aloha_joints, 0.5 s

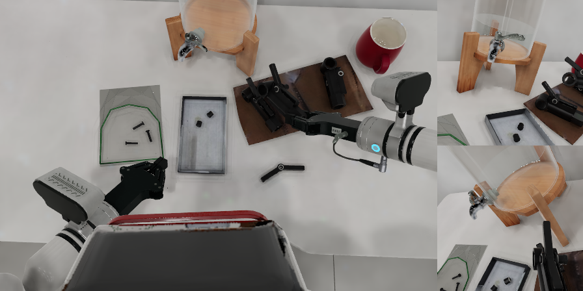R joints 7 79 -124 -84 117 30 -40, 365 -168 120, 45 63 -63, 38 -78 -50, 30. L joints 19 -96 144 103 66 -4 -96, 280 88 112, 70 -53 -48, -48 -85 23, 1. Camera 105 -15 796, 29 0 -96, -1 -100 0
[0.334, -1.675, 2.508, 1.790, 1.150, -0.075, -1.677, 0.02, 0.124, 1.370, -2.173, -1.463, 2.036, 0.531, -0.698, 0.48]

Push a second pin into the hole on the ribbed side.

[0.334, -1.675, 2.508, 1.790, 1.150, -0.075, -1.677, 0.02, -0.086, 1.677, -2.009, -1.358, 1.915, 0.397, -1.258, 0.00]
